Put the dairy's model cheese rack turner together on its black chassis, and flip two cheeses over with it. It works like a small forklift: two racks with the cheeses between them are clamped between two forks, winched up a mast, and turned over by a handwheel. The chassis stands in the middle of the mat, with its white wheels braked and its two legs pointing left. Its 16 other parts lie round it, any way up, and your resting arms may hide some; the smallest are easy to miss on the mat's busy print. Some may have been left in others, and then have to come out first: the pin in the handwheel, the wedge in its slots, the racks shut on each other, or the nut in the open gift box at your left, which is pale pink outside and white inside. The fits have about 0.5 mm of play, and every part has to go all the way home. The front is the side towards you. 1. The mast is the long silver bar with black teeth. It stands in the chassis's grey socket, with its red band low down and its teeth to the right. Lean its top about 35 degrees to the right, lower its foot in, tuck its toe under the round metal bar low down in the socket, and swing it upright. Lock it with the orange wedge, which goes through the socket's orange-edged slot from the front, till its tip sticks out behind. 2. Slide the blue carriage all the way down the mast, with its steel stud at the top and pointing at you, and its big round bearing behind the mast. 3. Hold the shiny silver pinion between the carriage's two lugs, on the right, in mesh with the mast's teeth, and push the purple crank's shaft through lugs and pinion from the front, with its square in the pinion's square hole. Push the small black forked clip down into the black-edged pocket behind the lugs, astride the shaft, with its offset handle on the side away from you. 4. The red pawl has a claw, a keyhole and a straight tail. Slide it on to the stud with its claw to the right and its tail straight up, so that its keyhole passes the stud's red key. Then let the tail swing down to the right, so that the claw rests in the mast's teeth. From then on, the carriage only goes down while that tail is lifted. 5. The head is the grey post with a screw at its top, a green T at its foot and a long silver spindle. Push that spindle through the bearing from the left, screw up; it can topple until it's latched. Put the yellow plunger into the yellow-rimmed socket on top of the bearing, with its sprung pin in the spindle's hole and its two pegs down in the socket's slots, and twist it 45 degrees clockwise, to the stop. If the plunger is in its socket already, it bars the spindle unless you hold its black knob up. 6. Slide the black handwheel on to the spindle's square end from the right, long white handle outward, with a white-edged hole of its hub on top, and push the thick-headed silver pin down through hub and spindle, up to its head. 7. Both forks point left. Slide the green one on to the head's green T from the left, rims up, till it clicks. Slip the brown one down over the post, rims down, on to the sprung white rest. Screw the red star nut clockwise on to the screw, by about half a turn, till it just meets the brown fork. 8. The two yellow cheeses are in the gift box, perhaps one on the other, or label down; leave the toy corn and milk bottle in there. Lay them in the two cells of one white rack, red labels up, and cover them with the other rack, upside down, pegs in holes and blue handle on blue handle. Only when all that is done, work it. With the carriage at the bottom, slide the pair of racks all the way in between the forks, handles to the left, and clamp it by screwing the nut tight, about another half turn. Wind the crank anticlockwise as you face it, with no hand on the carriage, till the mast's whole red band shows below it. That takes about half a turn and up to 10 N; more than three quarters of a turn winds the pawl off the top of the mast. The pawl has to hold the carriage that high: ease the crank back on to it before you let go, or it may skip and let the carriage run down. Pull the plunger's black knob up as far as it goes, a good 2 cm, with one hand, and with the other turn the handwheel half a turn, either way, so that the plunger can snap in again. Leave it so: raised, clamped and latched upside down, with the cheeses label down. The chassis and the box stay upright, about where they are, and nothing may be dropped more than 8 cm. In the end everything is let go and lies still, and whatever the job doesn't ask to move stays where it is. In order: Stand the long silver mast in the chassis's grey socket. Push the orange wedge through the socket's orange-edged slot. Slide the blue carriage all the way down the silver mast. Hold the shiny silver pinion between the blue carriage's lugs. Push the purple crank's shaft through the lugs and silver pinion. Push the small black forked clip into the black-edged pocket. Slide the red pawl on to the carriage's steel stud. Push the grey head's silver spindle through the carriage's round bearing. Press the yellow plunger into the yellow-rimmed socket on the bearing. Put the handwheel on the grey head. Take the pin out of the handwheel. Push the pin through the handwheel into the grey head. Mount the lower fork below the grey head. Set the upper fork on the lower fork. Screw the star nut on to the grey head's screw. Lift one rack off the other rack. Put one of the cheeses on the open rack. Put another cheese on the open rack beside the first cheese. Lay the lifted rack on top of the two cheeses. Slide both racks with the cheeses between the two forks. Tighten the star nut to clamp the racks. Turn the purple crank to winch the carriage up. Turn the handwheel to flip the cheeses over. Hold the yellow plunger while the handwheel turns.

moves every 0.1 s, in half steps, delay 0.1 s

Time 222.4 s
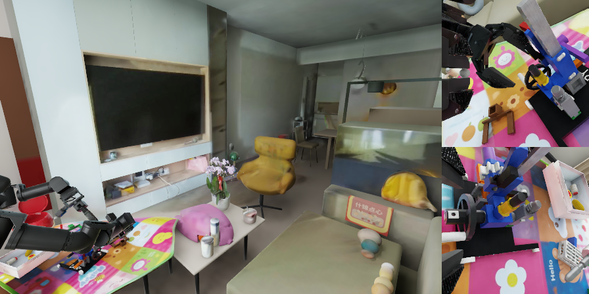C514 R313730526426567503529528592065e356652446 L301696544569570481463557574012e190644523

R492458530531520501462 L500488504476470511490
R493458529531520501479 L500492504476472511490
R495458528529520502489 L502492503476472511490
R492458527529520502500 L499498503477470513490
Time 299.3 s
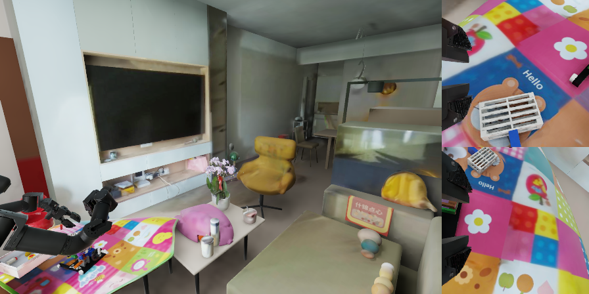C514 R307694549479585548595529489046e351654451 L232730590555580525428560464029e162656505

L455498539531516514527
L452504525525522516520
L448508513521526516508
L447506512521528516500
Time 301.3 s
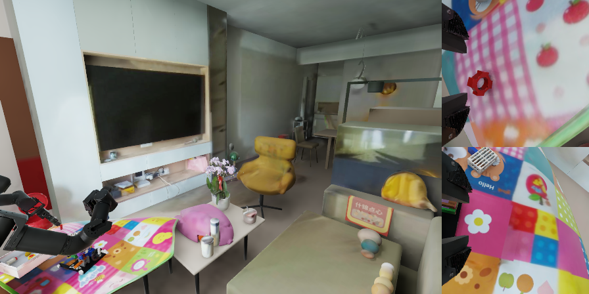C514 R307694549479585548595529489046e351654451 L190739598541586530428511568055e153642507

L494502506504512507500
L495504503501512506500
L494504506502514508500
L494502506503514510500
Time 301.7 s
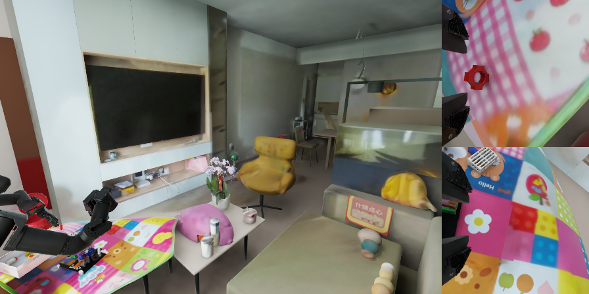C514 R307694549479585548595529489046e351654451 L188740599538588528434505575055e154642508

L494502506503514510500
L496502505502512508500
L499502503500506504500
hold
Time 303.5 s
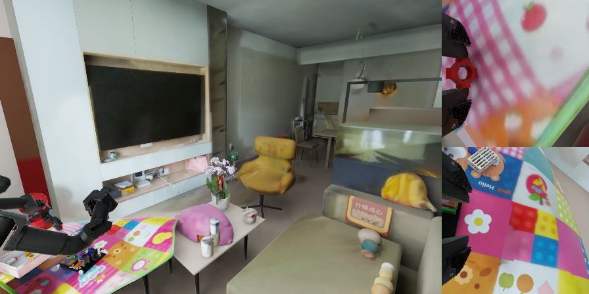C514 R307694549479585548595529489046e351654451 L191749602536590527439501579039e163647512

L499498503500500500461
L500480500
L502460499
L499448503
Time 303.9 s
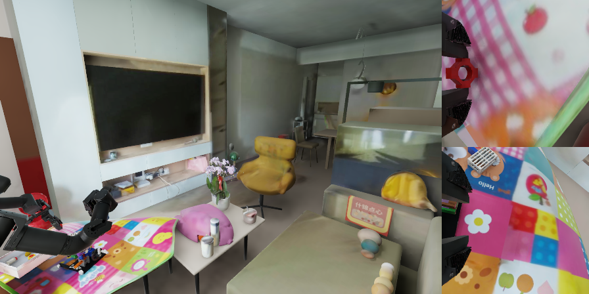C514 R307694549479585548595529489046e351654451 L191745601535590526439501579039e161645512

L498448505
L502468503
L500486504
hold
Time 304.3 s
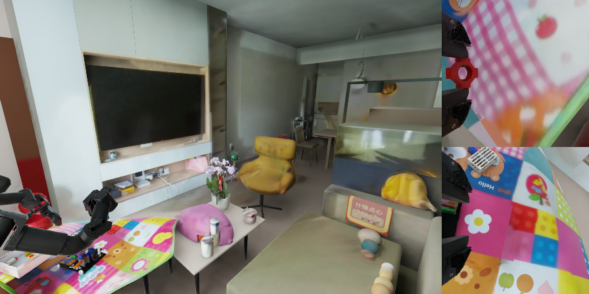C514 R307694549479585548595529489046e351654451 L191739602536590527439501579039e157642511

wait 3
L524494482495492487490
L548486463488484475490
L533492472490490483490
L532492475492490482490
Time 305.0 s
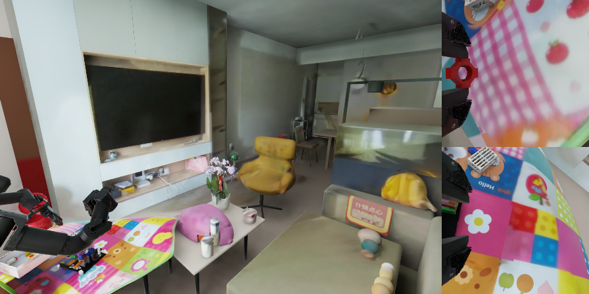C514 R307694549479585548595529489046e351654451 L197737598544586525435512575039e155641509

L546488463488484475490
L532494471491490484490
L533494472490490483490
L547488464487482473490
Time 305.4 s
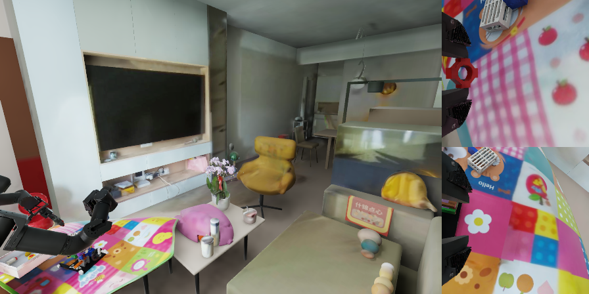C514 R307694549479585548595529489046e351654451 L205734592554581523431527567039e152642507

L531494473492488482490
L530496472489490485490
L546488463484484479490
L557486454478480478490
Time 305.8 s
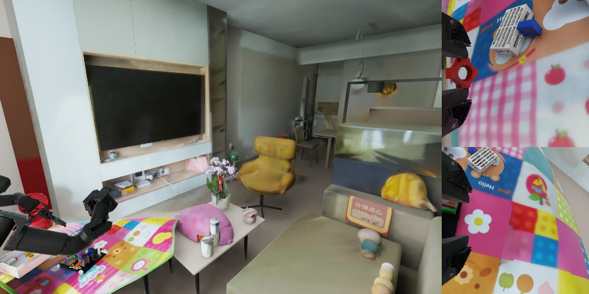C514 R307694549479585548595529489046e351654451 L214732586564573523430544556040e150642504

L551490455474480483490
L553488456472480486490
L556486457470480487490
L558486456469482486490
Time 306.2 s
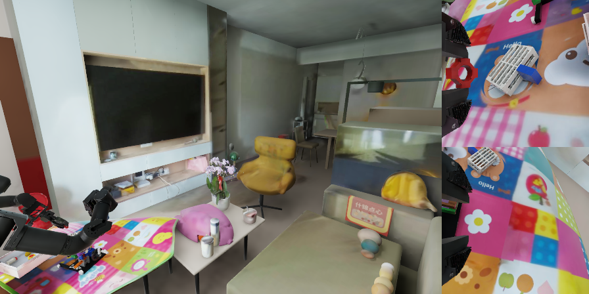C514 R307694549479585548595529489046e351654451 L225729577568571519428561533040e149643502

L556488457470480487490
L556488457470480487490
L556488457470482487490
L552490459467482491490
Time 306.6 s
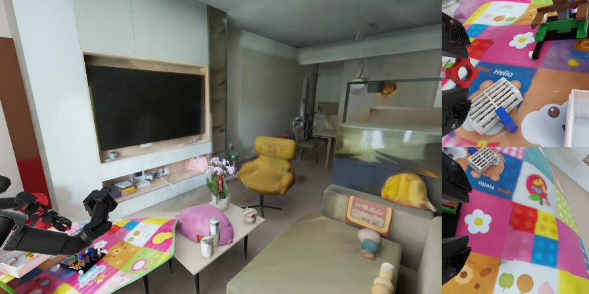C514 R307694549479585548595529489046e351654451 L236726569572568514431572508039e150646502

L552488459465484495490
L551488460464486497490
L550488462465488499490
L552488461465488499490
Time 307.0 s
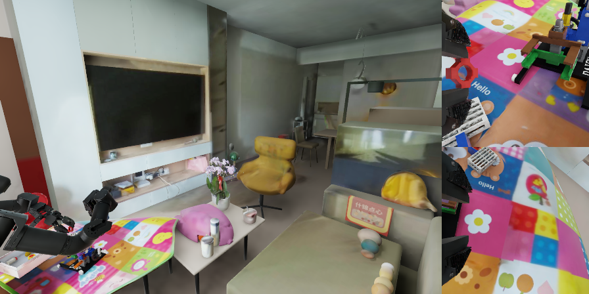C514 R307694549479585548595529489046e351654451 L245724561572569504432571481039e152649501

L552486461463488500490e518526499
L551486460463488500490e519526496
L552486461464486497490
L549488461462488498490
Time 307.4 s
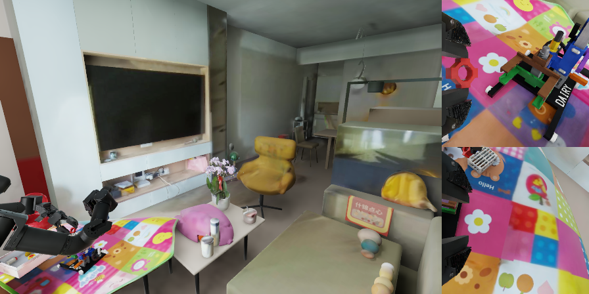C514 R307694549479585548595529489046e351654451 L255721553572569493436563456039e155653502

L549490461462488501490
L550488462464490502490
L549486461463492500490
L547486462462492501490
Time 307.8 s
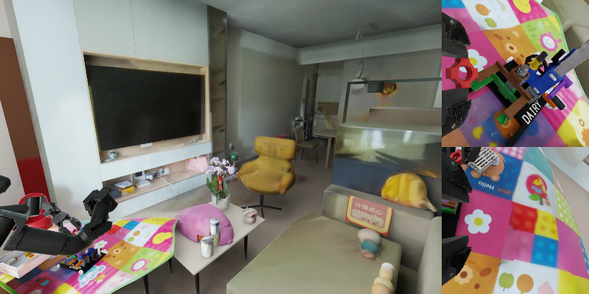C514 R307694549479585548595529489046e351654451 L264719546572566480439547436039e159657502

L548486463463492503490
L548484463464492502490
L548486463463492503490
L546486463463494503490
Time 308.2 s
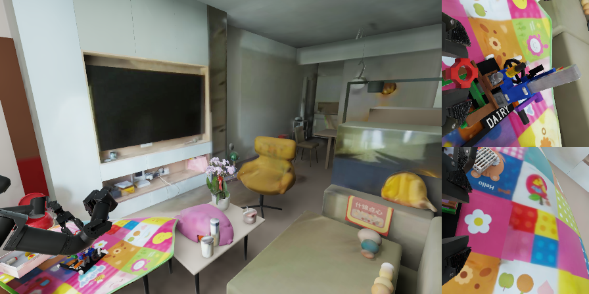C514 R307694549479585548595529489046e351654451 L273716539572561467443525421039e165660503

L547486464463494500490e537526500
L529492479478496501490e523520496
L526496481482496501490
L525496479478494501490
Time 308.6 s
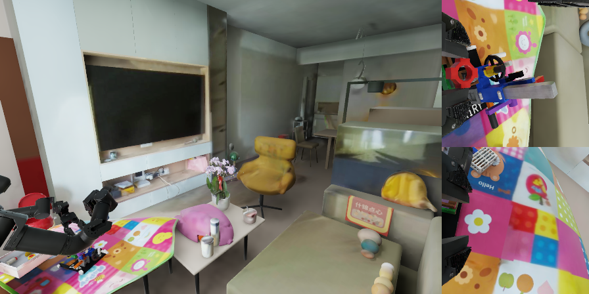C514 R307694549479585548595529489046e351654451 L280714534573554459446509416039e170664504

L528496477478496501490
L515500489489498501490
L512506493496500500490
L511510491496500500490
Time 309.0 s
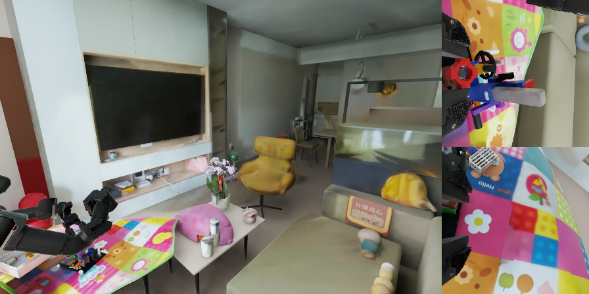C514 R307694549479585548595529489046e351654451 L284714531574551455448500414039e173665504

L513512490496500500490
L509510492496500500490
L509508492
L509508492496500500490
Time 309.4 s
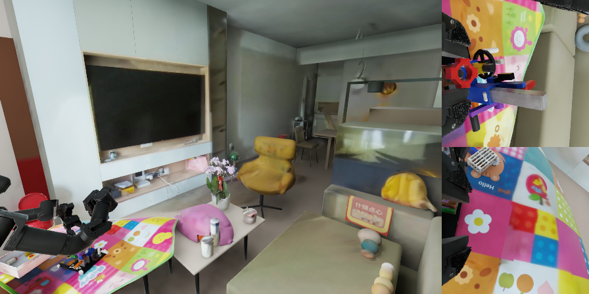C514 R307694549479585548595529489046e351654451 L286716530574549454448498414039e175666504

L509508495
L509508495496498500490
L506504494
L504502495
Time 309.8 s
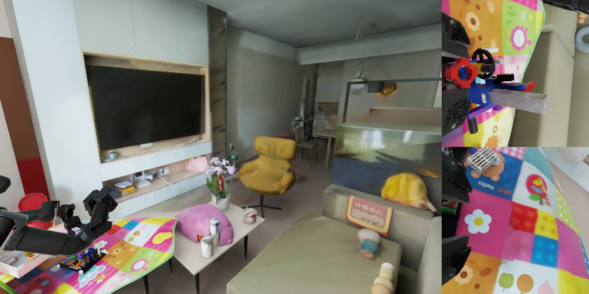C514 R307694549479585548595529489046e351654451 L287717529574549454449496414039e176667503

L501502497
L502502496
L502502496
L502500496
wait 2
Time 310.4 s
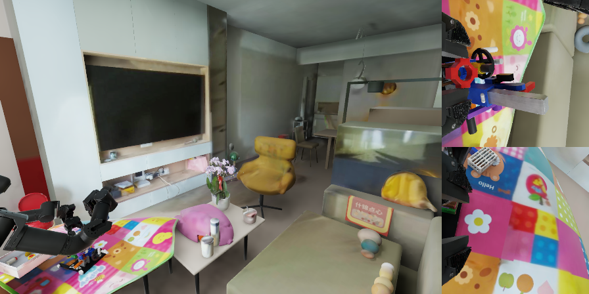C514 R307694549479585548595529489046e351654451 L287718529574548454449495414039e177667503

L501502497
hold
L499510498
L500518500
L497516499
L499514498
L498514501
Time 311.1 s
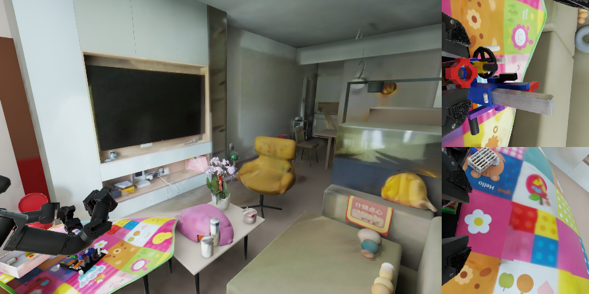C514 R307694549479585548595529489046e351654451 L287720529574548454449495414039e177668503

L498516501
L498510501
L499510498
L499512498
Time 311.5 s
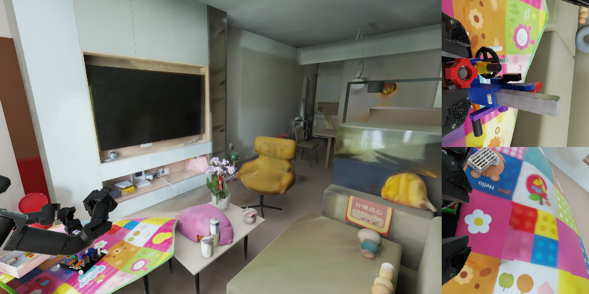C514 R307694549479585548595529489046e351654451 L287722529574548454449495414039e178669503

L498514501
L497516499
L499514498
L498514497
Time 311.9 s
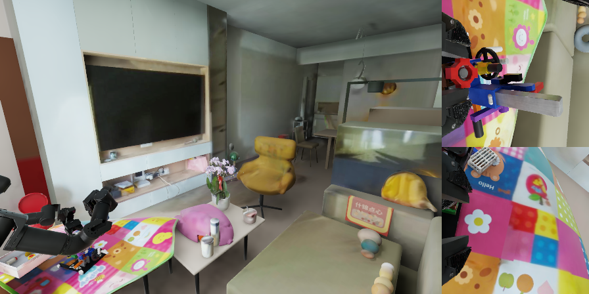C514 R307694549479585548595529489046e351654451 L287722529575547453449496414039e179669503

L498514497
L496514498
L496514498
L498514497
L498514497
L496514498
L496514498
L498514497
L498514497
L496514498
L496514498
L497510499498502505490
L498506501498504504490
L498506501
L498506501
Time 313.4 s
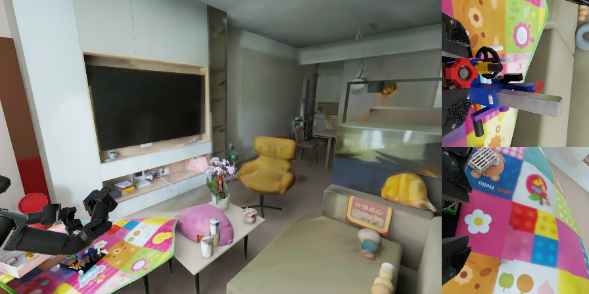C514 R307694549479585548595529489046e351654451 L287722529574547452447495415039e180669503

L500506500
L500506500
L500506500
L501506497
L499506498
L499506498
L499506498
L496506498
L497506499
L497506499
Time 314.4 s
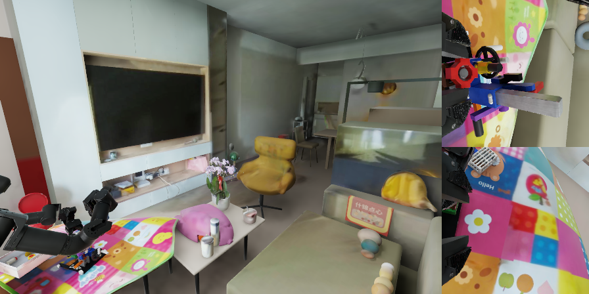C514 R307694549479585548595529489046e351654451 L287722529574548452448495415039e180669503

L496506500
L497506502
L498506501
L498504501
L501496502
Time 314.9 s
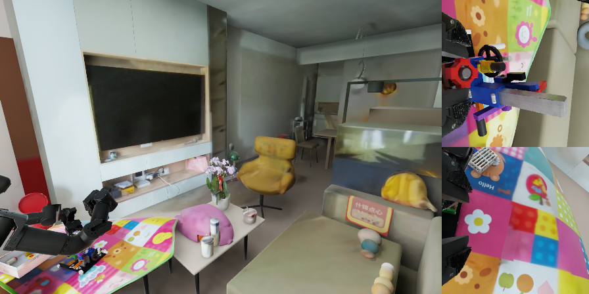C514 R307694549479585548595529489046e351654451 L287724529573548452448494415039e180669503

L503496501
L503500501
L501504502
hold
hold
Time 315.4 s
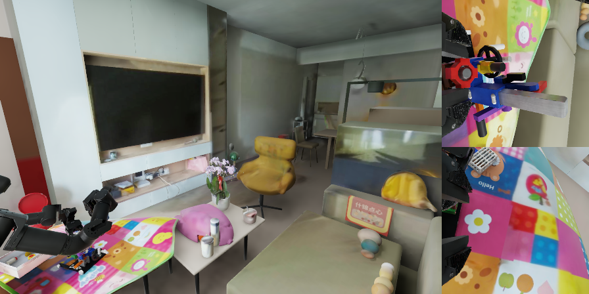C514 R307694549479585548595529489046e351654451 L287724529573548452448494415039e180669503

hold
hold
L500502500
L500504500
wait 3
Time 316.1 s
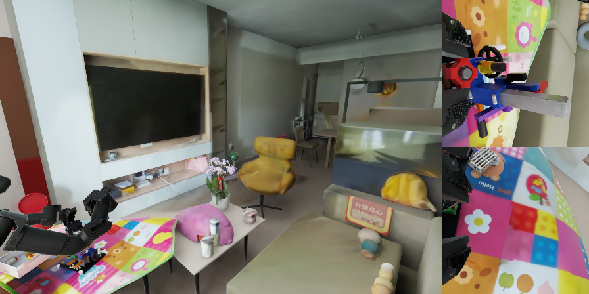C514 R307694549479585548595529489046e351654451 L287724529573548452447495415039e180669503

hold
L500502500499500503514
L500502500499500503513
L499502498500500500512
L500496500502500499506
hold
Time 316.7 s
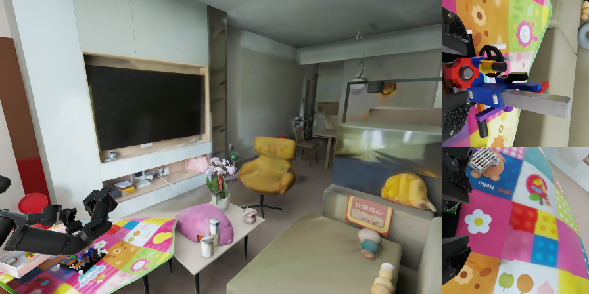C514 R307694549479585548595529489046e351654451 L287725529573548452448494415051e181669503

hold
hold
hold
L489490509
L478484515
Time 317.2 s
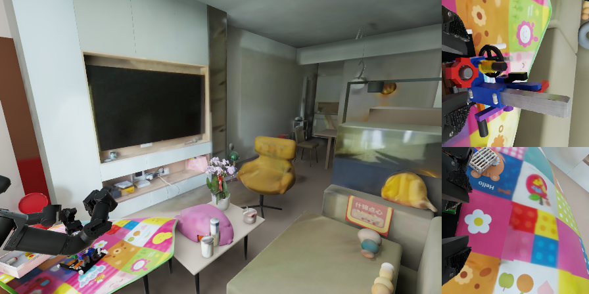C514 R307694549479585548595529489046e351654451 L286724529573549452447494415051e180669503

L481486515
L481474515
L475458517
L481470515
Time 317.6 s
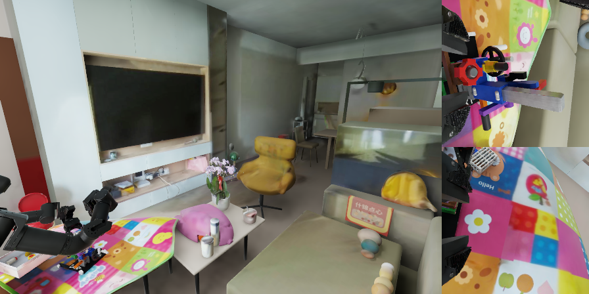C514 R307694549479585548595529489046e351654451 L281719532573549452448494415052e177667504

L494490506
hold
hold
hold
R527500487500494496500 L504482491494488497488
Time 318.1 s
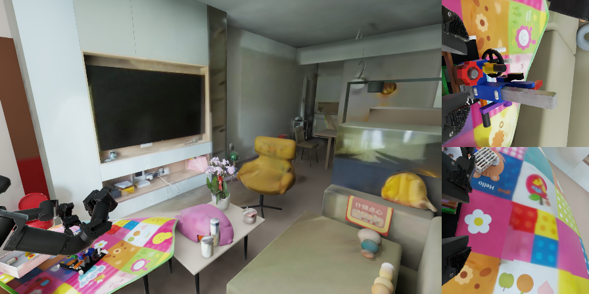C514 R307694549479585548595529489046e352654450 L281718533573549452448494415052e174666504

R555500476501488493500 L508466486489474497488
R560498480501490493500 L502472487492478498490
R557498479 L501474486492480498495
R561498474 L505470488490474499500
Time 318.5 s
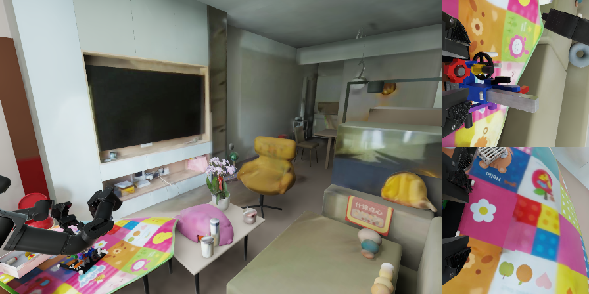C514 R316694544479586546596526496046e357651447 L282711531581544462463489408040e167665500

R559500478 L502474487493478499500
R553500477499508503500 L503480489493478504500
R560500473499512507500 L504484491492474509500
R556502477498512505500 L502484492492480507500
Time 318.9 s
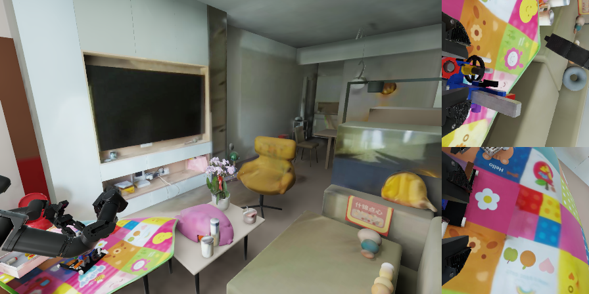C514 R329694539479586547596528491046e361650441 L284707529586545475481483403040e161664497

R525500488 L503490494494480513500
R504500495 L503496498493474520500
L508494493495478524500e522514502
L509500495497480527500e543522510
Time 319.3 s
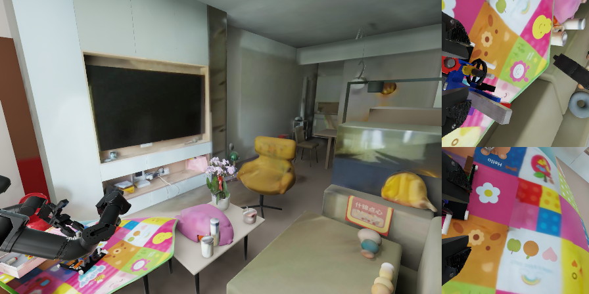C514 R331694538479586547595529489046e363649438 L284707528582556487500476403040e162665497

Re508490493 L512500498499484531500
Re509490495 L511504499503486533500
L514510504505490534500
L514518504505494534500
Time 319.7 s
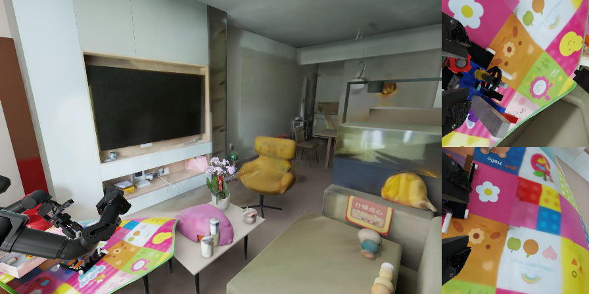C514 R332694537480586547595529488046e364649437 L285710528566575496517479404040e175668501

L511524507506496531500
L510524506506498527500e548466549
L505522509506500522500
L501512506502500512500
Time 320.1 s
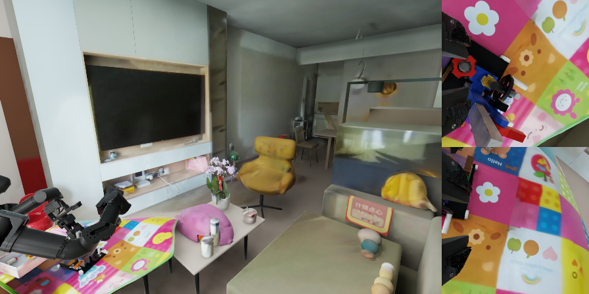C514 R332694537479586547595529489046e364648437 L286716529549587501523488403040e188666508

L502510503503500510500
L500514504504500511500e517476522
L504512502502500512500e520476523
L499512507502500512500
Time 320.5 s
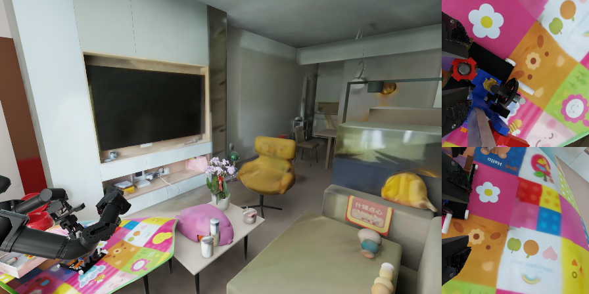C514 R332694537480586547595529489046e364648437 L286718529543590502524491403040e192663512

L502510503503500510500
L503510501502500508500
L503510501500500509500e514480517
L500506504502500508500e506474519
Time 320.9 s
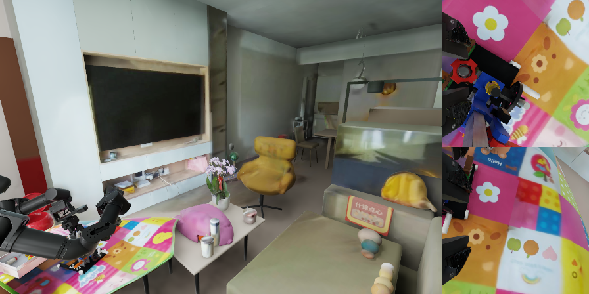C514 R332694537480586547595529489046e364648437 L286721529537593503524494403040e195660514

Re507492496 L498502505
Re507492496 L497502506
L498500505
L500500504
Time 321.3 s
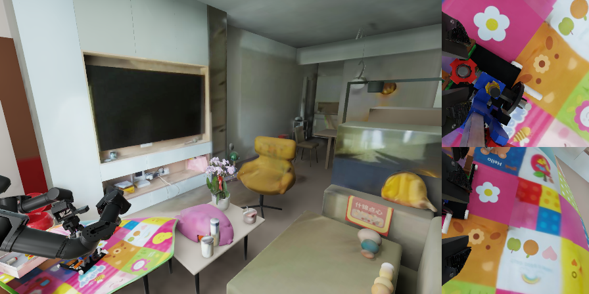C514 R332694537480586547595529489046e365647437 L286721530535594504524495403040e196658516

hold
hold
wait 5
L496506498
L494512497
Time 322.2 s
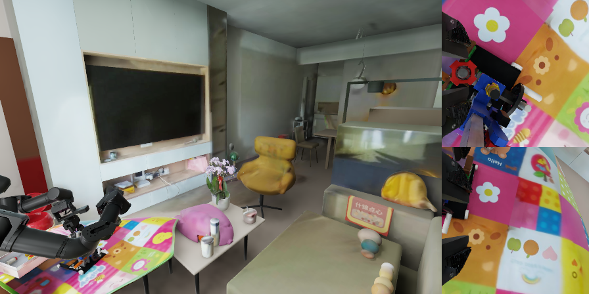C514 R332694537480586547595529489046e365647437 L286721531535594505524496403040e196657516

L493514495
L495512496e485476513
L501512497e486470520
L498510501
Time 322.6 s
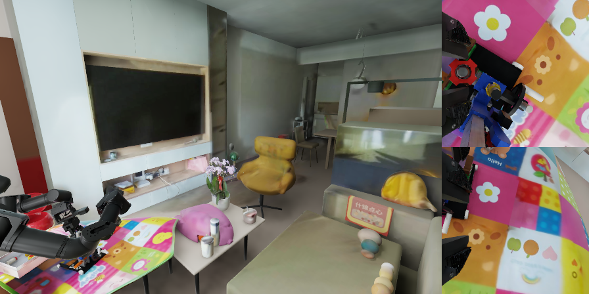C514 R332694537480586547595529489046e365647437 L286723530535594504525495403040e194656517

L501510497
L500506500500500500460
L501502497498500501460e495486507
L501502497498500501469e495486507
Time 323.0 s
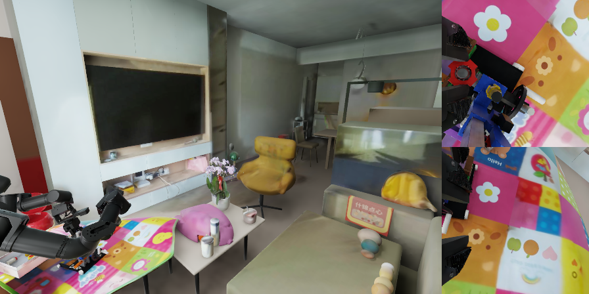C514 R332694537480586547595529489046e365647437 L286724530535594504524495403032e194654518

L499502498500500500469
L499502498499500498469
L501502497499516498490
L501502497499532498490
